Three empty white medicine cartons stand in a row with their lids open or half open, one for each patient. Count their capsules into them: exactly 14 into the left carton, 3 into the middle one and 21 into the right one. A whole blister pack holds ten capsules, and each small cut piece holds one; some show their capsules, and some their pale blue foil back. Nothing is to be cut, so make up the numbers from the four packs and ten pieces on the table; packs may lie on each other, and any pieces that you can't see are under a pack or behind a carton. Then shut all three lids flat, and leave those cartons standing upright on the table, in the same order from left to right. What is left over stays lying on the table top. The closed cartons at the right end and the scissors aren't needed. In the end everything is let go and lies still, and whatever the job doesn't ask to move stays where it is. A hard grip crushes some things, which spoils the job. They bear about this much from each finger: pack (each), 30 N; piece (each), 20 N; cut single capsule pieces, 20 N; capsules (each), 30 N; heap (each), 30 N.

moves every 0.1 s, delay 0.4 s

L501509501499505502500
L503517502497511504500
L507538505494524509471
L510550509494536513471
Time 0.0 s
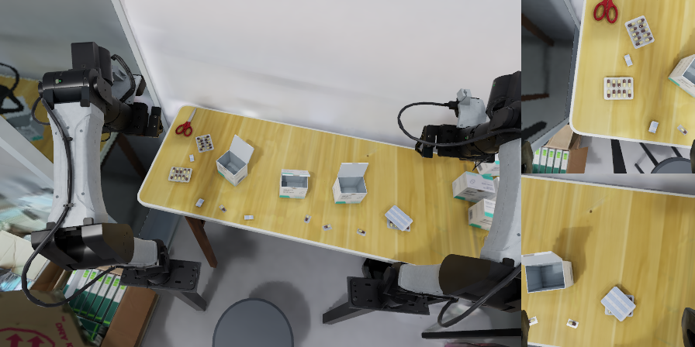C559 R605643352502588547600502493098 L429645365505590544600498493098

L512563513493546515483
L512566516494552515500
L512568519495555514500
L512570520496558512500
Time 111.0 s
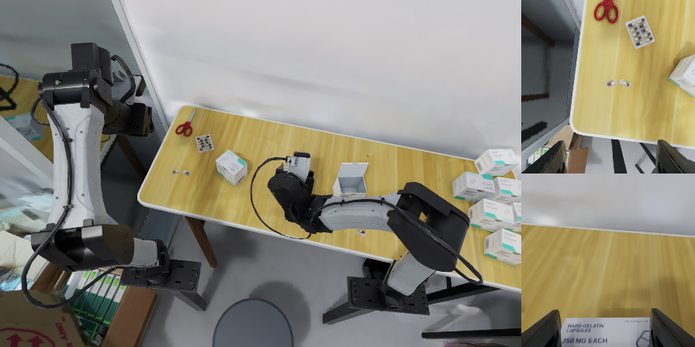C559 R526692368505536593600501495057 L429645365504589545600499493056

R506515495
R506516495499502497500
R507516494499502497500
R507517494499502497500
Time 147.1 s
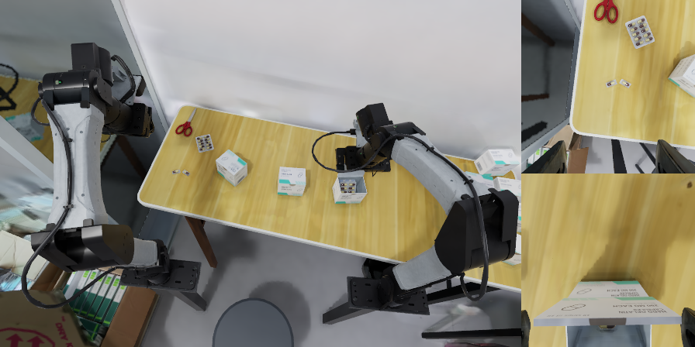C559 R571688368499595530600500504097 L429645365504589545600499493056

R501506498
R501506499
R501506499
R501504499
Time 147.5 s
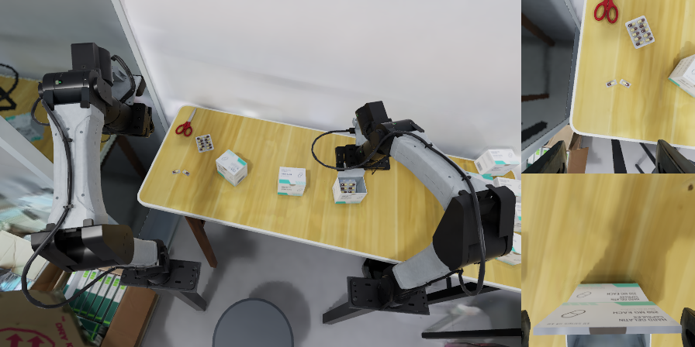C559 R571688368499596529600500504097 L429645365504589545600499493056

hold
hold
hold
hold
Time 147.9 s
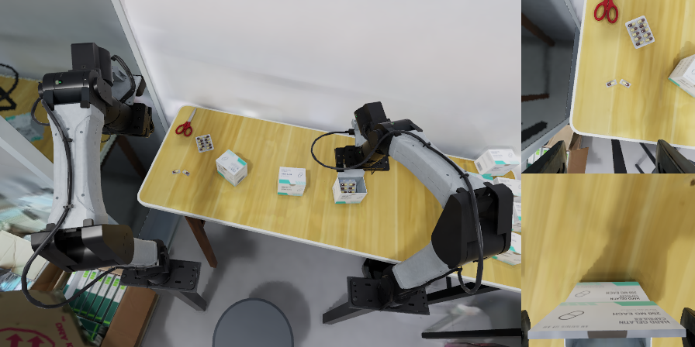C559 R571690368499596527600499504097 L429645365504589545600499493056

hold
R500501499500500500476
R500501499500500500476
R500501499500500500486
R500501499500500500495
R500501499500500500495
R500501499500500500495
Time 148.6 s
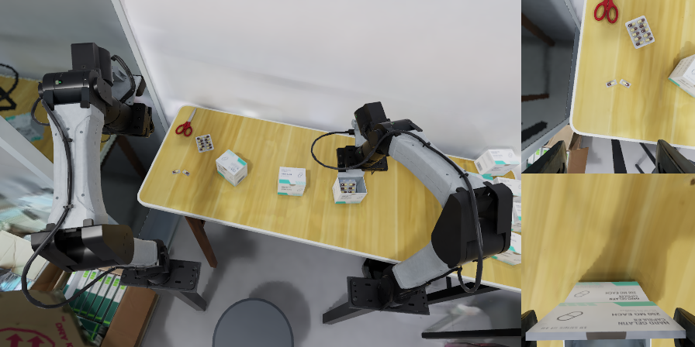C559 R571690368500596527600499504079 L429645365504589545600499493056

R500499502506500501505
R499497504512501501500
R499496501522501502500
R500494499529501502500
R500494497534501502500
R500493499535502501500
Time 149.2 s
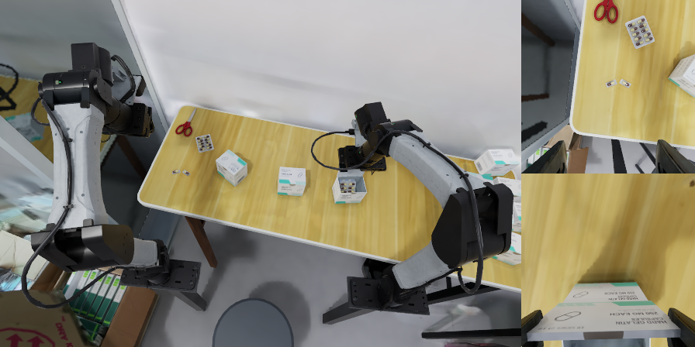C559 R571690368499595531600500504079 L429645365504589545600499493056

R499493500536503502500
R500492500537503502500
R501494499537503503500
R501495498536503503500
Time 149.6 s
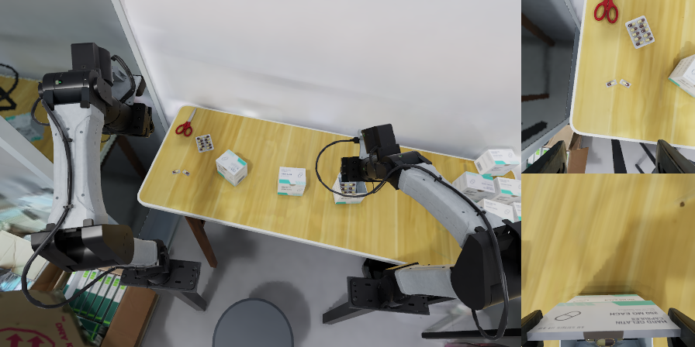C559 R572690364496582557600501505079 L429645365504589545600499493056

R501498498528503502500
R501500497520502501500
R501501499511502500500
R501502498505501500500
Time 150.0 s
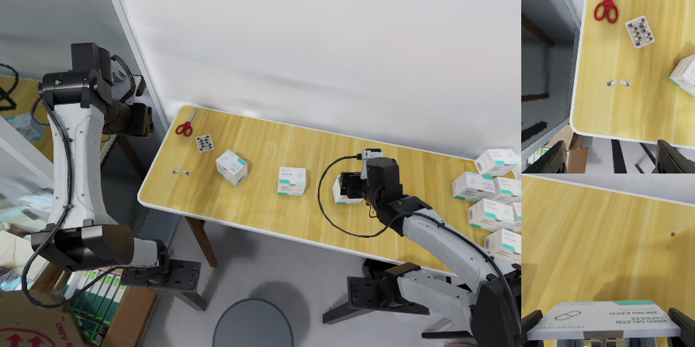C559 R572690361496557582600500505079 L429645365504589545600499493056

hold
hold
R500488510501501499519
R500475520501501499519
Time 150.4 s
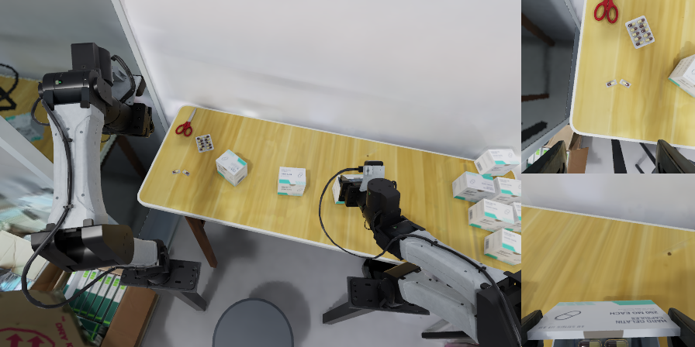C559 R572691361496544590600500505079 L429645365504589545600499493056

R499468525502501500513
R497461528504500501500
R496474518503499501500
R497487510
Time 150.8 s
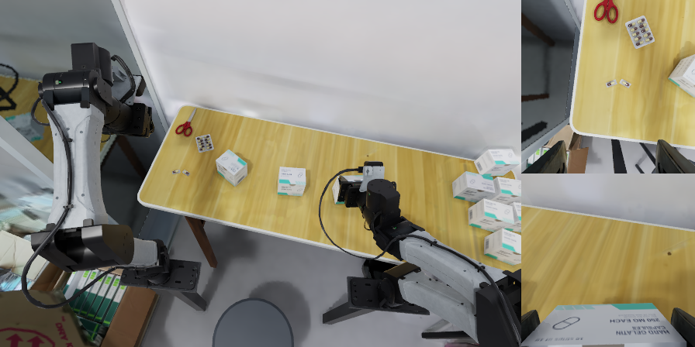C559 R571692361496546589600498505097 L429645365504589545600499493056

R498493504501499501460
R498491504502499501460
R498490505503499502477
R498489505503500502500
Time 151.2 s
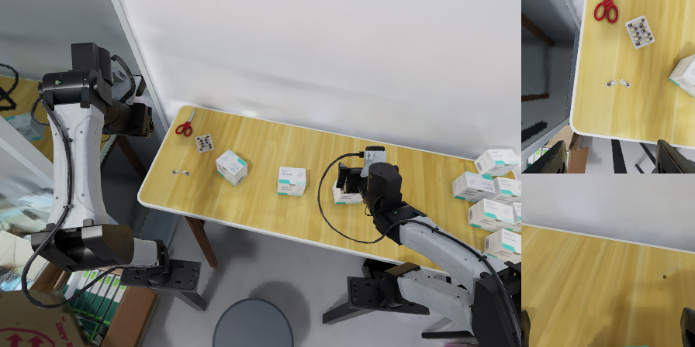C559 R572684367498545589600498503097 L429645365504589545600499493056

R498489505503500502500
R497490505503500502500
R498496502
R499502498
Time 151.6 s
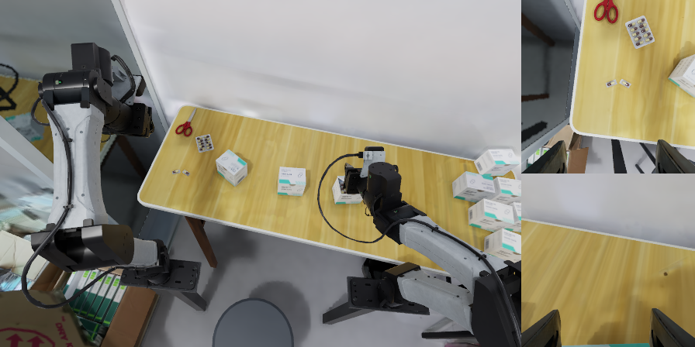C559 R572685367498545589600498504058 L429645365504589545600499493056

R500510493
R501517488
R502524482
R501523479
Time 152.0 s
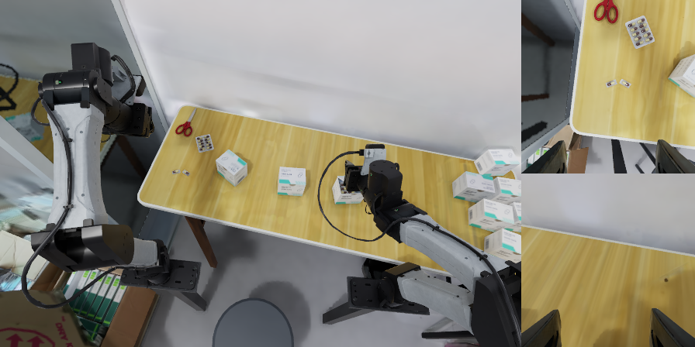C559 R571683368497544590600499504058 L429645365504589545600499493056

R500520481
R502521483
R503524487
R504524490
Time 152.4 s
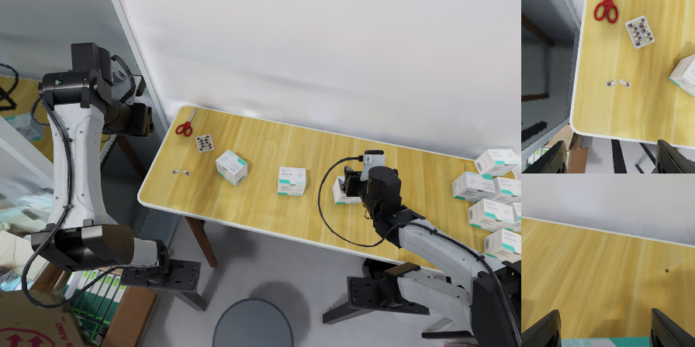C559 R571689365496545589600499505058 L429645365504589545600499493056

R503519494
R502513496
R502507497502502501500
R502506496
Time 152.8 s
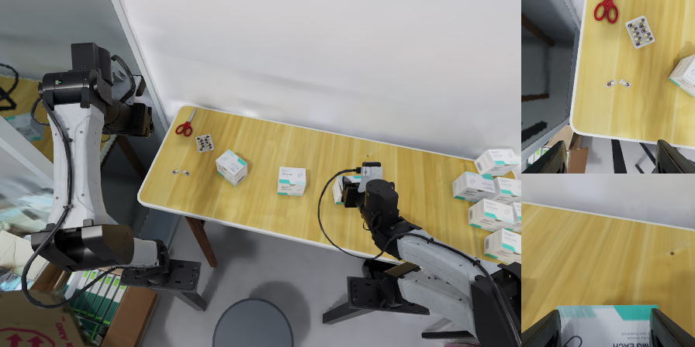C559 R571695361495545589600499506058 L429645365504589545600499493056

R503506495
R503507494
R503507494
R503507494
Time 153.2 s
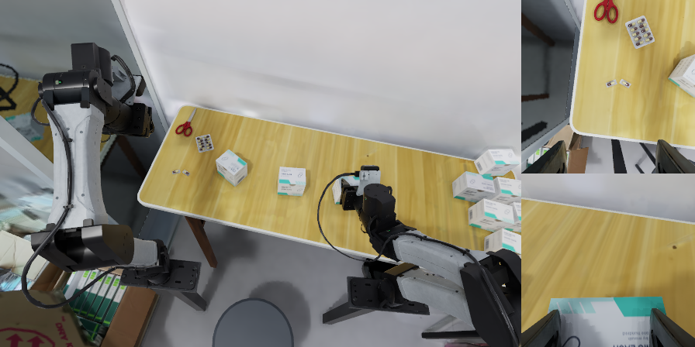C559 R571697361495543590600499505058 L429645365504589545600499493056

R503506495
R502506496
R502506496
R502506497
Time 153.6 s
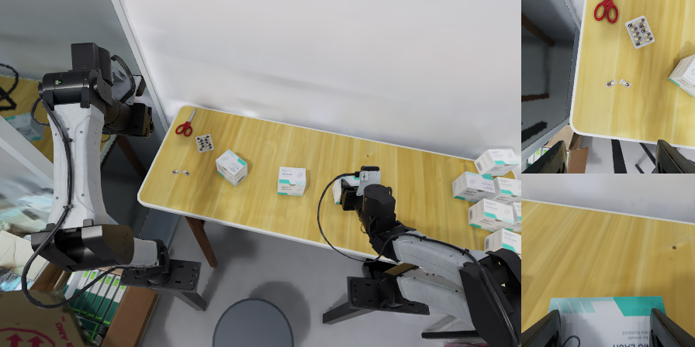C559 R571697361496542591600500505058 L429645365504589545600499493056

R502506497
R502506497
R502506497
R501506497
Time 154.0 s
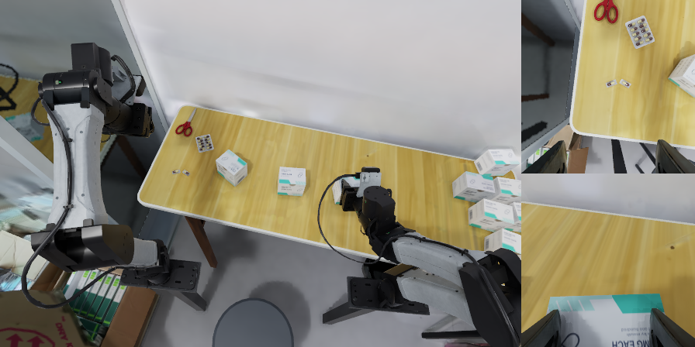C559 R571697360497541591600500504058 L429645365504589545600499493056

R501506498
R501506498
R501506498
R501506498
R501506498
R501505498
R501505498
R501505498
R501505498
R501505498
R501504499
R501503499
R500503499
R500503499
R500503499
R500502499
hold
hold
R500502499
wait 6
R501495499
R501489499
R506474498496500500500
R511457499494500500500
R521439499489500501500
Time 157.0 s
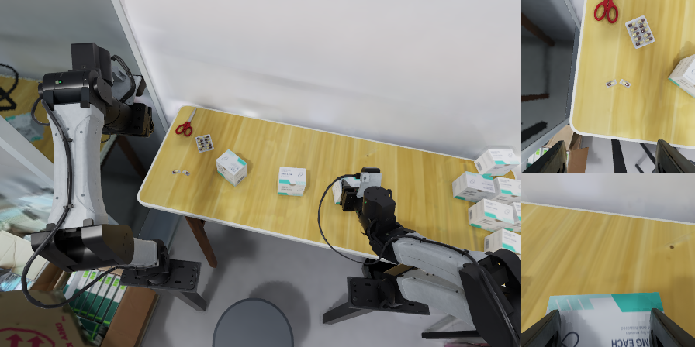C559 R571697360497541591600500504057 L429645365504589545600499493056

R527421501488500502500
R531411501486499503500
R531413496483497503500
R532419493480496502500
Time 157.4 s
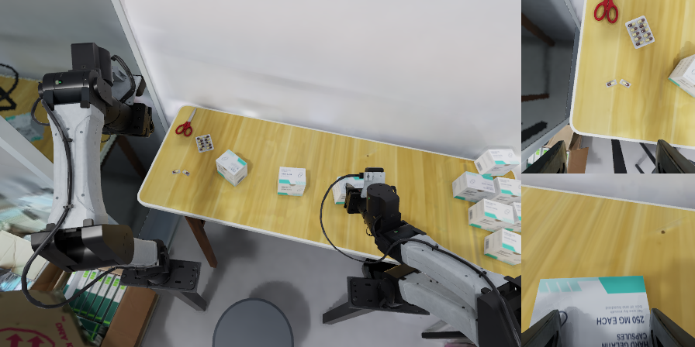C559 R577694356500555584600498501057 L429645365504589545600499493056

R531420492480495502500
R529425492482494501500
R528427492484493501500
R520437493491493500500
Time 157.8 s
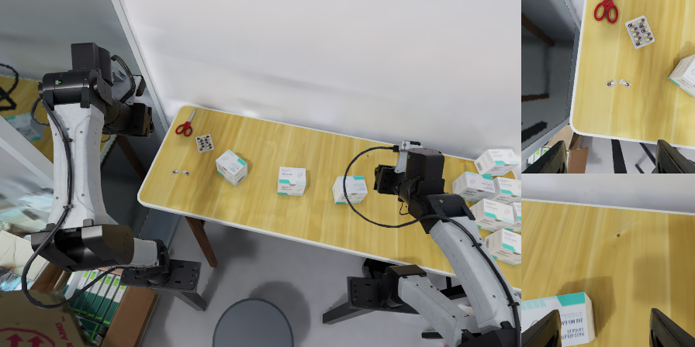C559 R591669355506572569600502490057 L429645365504589545600499493056

R514449496496492499500
R505468499502492499500
R500475505507493498500
R500476512512494497500
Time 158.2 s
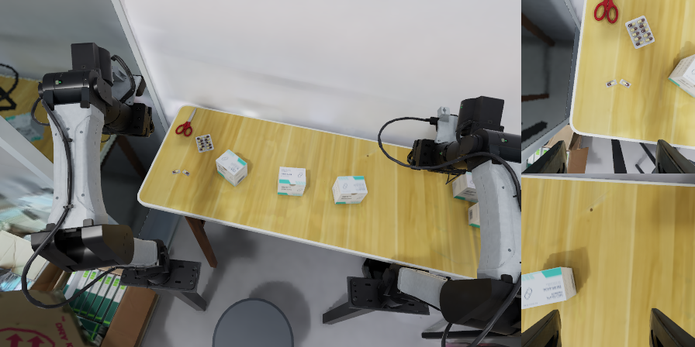C559 R603651353504589545599503486057 L429645365504589545600499493056

R502474519515495496500
R504472523517495496500
R505471525518496496500
R504474525518496496500
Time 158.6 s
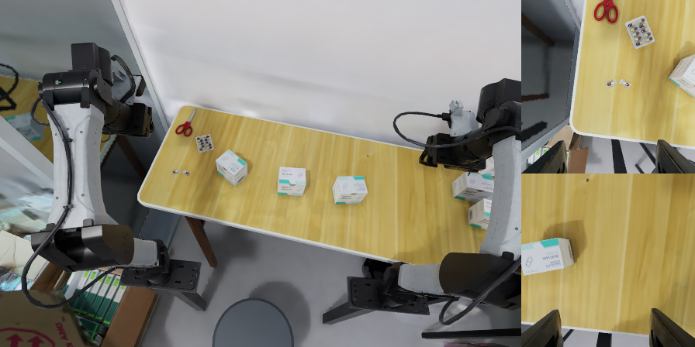C559 R603650346500594533599504489057 L429645365504589545600499493056

R504481522515498497500
R504487518512499497500
R504489513509500498500
R503491509507500498500
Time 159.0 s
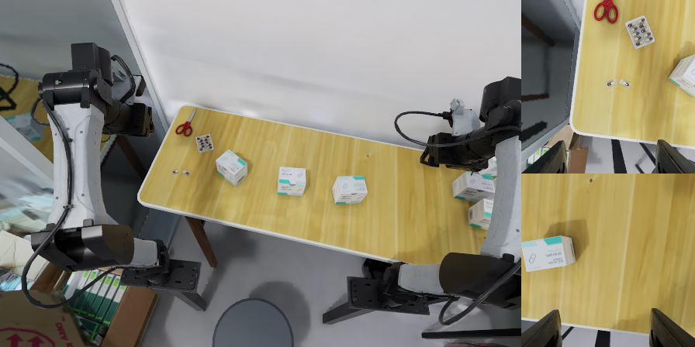C559 R603646348500593538600503492057 L429645365504589545600499493056

R502494506504500499500
R501497504
hold
hold
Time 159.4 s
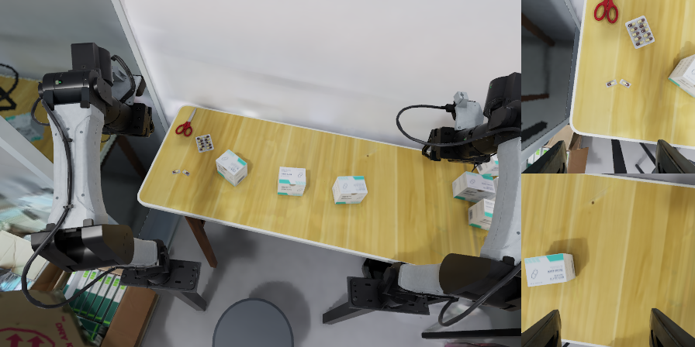C559 R604644351501589545600502493057 L429645365504589545600499493056

hold
hold
hold
hold
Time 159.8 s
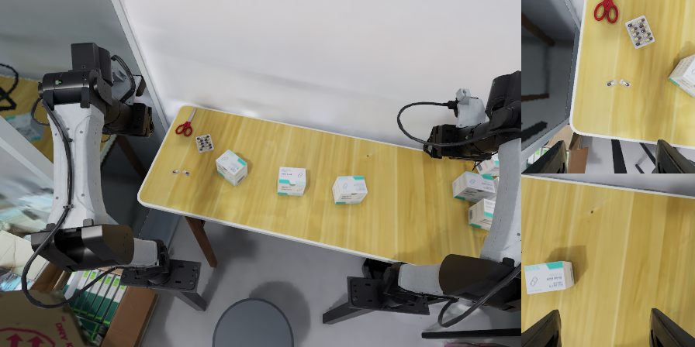C559 R604643353502588547600502494057 L429645365504589545600499493056

hold
hold
hold
hold
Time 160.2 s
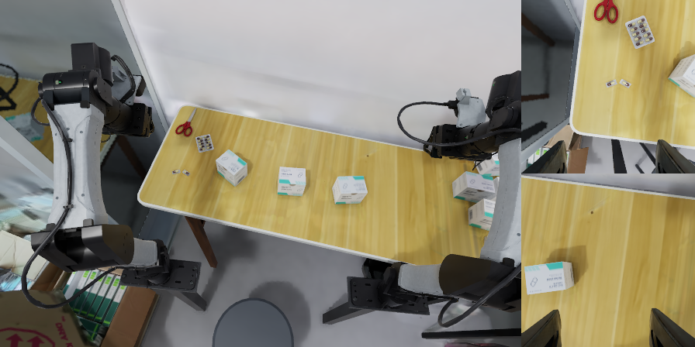C559 R604643353502588547600502494057 L429645365504589545600499493056

hold
hold
hold
hold
